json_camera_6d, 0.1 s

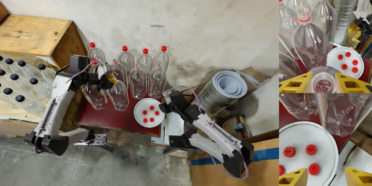R 158 64 840, -35 -13 93, 86 -44 26, 43. L -132 -69 685, 82 -2 58, 34 81 -47, 25. Camera 913, 1 -49 -87
{"right": {"position": [0.158, 0.064, 0.840], "rotation": [-0.380, -0.886, -0.265, 0.858, -0.445, 0.257], "gripper": 0.043}, "left": {"position": [-0.132, -0.069, 0.685], "rotation": [0.461, -0.581, -0.671, 0.344, 0.814, -0.468], "gripper": 0.025}}

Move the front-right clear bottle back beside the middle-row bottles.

{"right": {"position": [0.158, 0.064, 0.840], "rotation": [-0.380, -0.886, -0.265, 0.858, -0.444, 0.257], "gripper": 0.044}, "left": {"position": [-0.133, -0.067, 0.692], "rotation": [0.469, -0.588, -0.659, 0.356, 0.809, -0.468], "gripper": 0.019}}
